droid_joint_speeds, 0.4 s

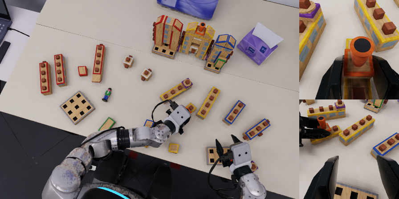R joints -5 -56 -8 -14 37 35 40, 320 -205 112, 68 54 -49, 64 -76 5, 49. L joints -46 9 -55 18 -57 22 39, 373 -58 30, 80 -33 -50, -38 -93 0, 31. Camera 137 -22 857, 26 12 -96, 43 -90 0

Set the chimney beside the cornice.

[0.00, 0.00, 0.00, 0.00, 0.00, 0.00, 0.00, 0.41, 0.02, -0.01, -0.03, 0.07, 0.00, -0.03, -0.04, 1.00]
